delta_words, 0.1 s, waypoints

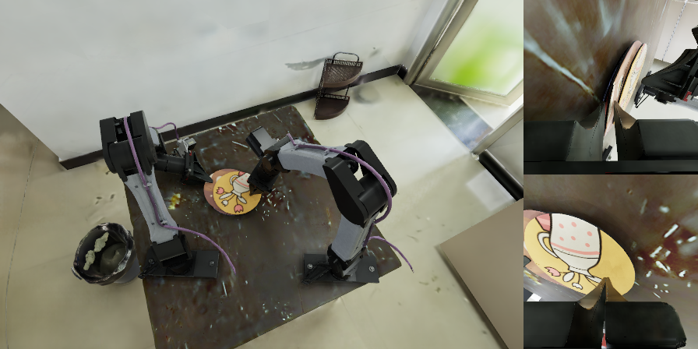R -25 800 418, -27 95 16, 84 32 -45, 0. L -177 821 471, 87 49 9, 48 -87 8, 10. Camera 838, 0 86 52, 100 0 0

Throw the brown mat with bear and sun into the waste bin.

R right 4 down 17 near 5 tipnear 1 tipright 1 L right 1 up 12 away 2 tipaway 1 cw 1 tipleft 1 close 10
